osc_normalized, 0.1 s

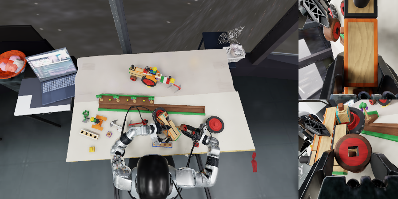R 247 -199 104, 53 84 -12, 67 -50 -55, 51. L 253 -94 112, 13 -84 -53, 4 54 -84, 31. Camera 77 4 1031, 37 1 -93, -3 -100 -2

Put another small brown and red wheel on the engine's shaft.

[-0.003, 0.000, -0.001, 0.000, 0.000, 0.000, 0.08, 0.000, 0.000, 0.000, 0.000, 0.000, 0.000, 0.58]
